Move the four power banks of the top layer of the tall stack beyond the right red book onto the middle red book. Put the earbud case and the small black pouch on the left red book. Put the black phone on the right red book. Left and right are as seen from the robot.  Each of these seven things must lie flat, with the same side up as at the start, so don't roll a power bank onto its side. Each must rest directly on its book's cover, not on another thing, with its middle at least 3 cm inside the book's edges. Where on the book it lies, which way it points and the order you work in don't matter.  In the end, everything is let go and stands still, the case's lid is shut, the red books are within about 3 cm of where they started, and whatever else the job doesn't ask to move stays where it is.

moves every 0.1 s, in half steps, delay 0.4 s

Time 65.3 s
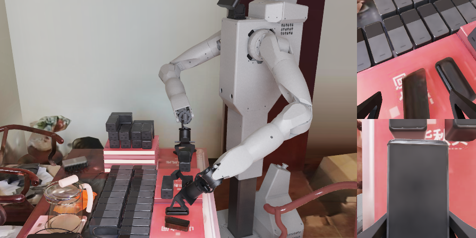C520 R508713679499590456400500501055e490635806 L497710581437571530542499591078e620635616

R511524498
R512518496
R513514494e515520499
R512516496e516522502
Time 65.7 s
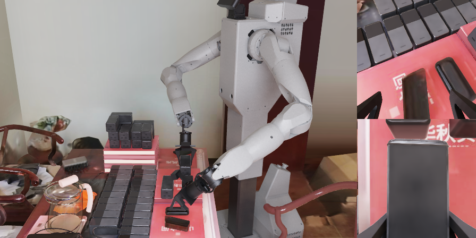C520 R509718679499590457400500502055e492639806 L497710581437571530542499591078e620635616

R513520500
R518522504
R513512500
R510504495
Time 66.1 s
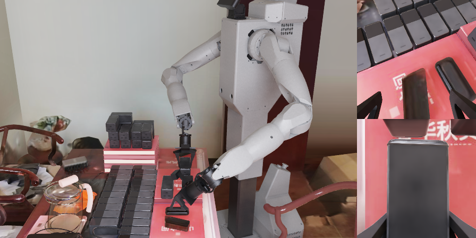C520 R508720678498590456400499502055e493640805 L497710581437571530542499591078e620635616

R510502495
R510504495
R510504497
R507504498
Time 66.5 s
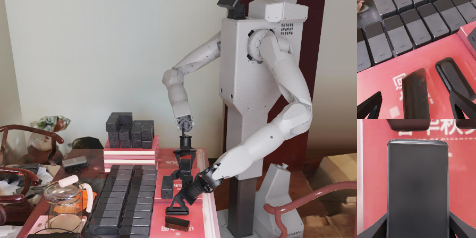C520 R509723679499590457400500502055e495642806 L497710581437571530542499591078e620635616

R504502501
hold
hold
hold
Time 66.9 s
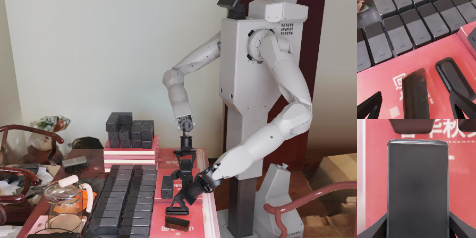C520 R510723679499590456400500501055e495642805 L497710581437571530542499591078e620635616

R500500500500498500515
R500500500500498500515
R498500499501500498514
R498504506
R501510509
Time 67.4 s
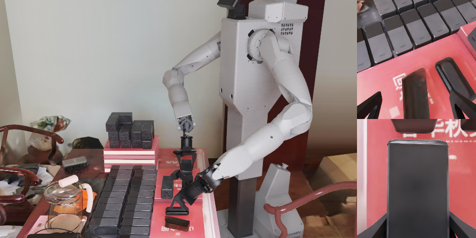C520 R511723679500590456400500500055e495642805 L497710581437571530542499591078e620635616

R502508507
R502506505
R501488504
R499468502
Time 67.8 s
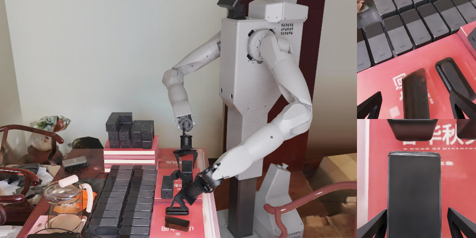C520 R510721677500589455400500500068e495642805 L497710581437571530542499591078e620635616

R500448500
R495434496
R483422505497500501511
R481416512499500502511
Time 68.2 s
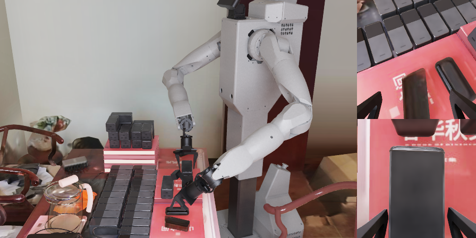C520 R511722678500590456400501500068e495642805 L497710581437571530542499591078e620635616

R458420527499500502507
R438428535e458432540
R428436544e456420546
R420434543
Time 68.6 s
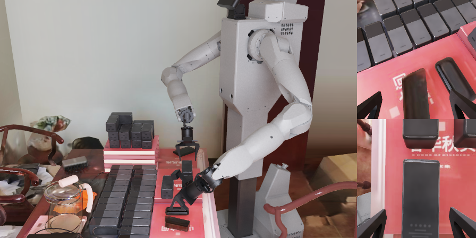C520 R512708678502590456400502499075e492638807 L497710581437571530542499591078e620635616

R424432540
R432436541
R433440544e475430544
R433442544e478426543
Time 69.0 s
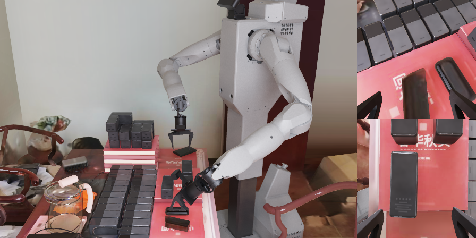C520 R504697684502590457400502499078e486629813 L497710581437571530542499591078e620635616

R433442537
R435444532
R441456534
R442462536
